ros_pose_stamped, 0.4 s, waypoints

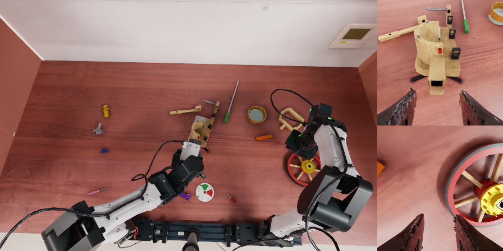R 301 -373 89, -1 -5 -100, -56 -82 4, 32. L 273 14 121, 74 -26 -62, -31 -95 3, 45. Camera 47 17 934, 38 2 -93, 4 -100 -1
right_pose: {position: {x: 0.3010, y: -0.3733, z: 0.0889}, orientation: {x: 0.955, y: -0.295, z: 0.002, w: 0.023}}
right_gripper: {position: 0.0324}
left_pose: {position: {x: 0.2733, y: 0.0140, z: 0.1214}, orientation: {x: 0.890, y: -0.134, z: 0.428, w: 0.079}}
left_gripper: {position: 0.0453}

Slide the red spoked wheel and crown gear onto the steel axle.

right_pose: {position: {x: 0.3036, y: -0.3912, z: 0.0829}, orientation: {x: 0.961, y: -0.277, z: 0.017, w: -0.005}}
right_gripper: {position: 0.0319}
left_pose: {position: {x: 0.2774, y: 0.0149, z: 0.1191}, orientation: {x: 0.890, y: -0.139, z: 0.430, w: 0.064}}
left_gripper: {position: 0.0451}
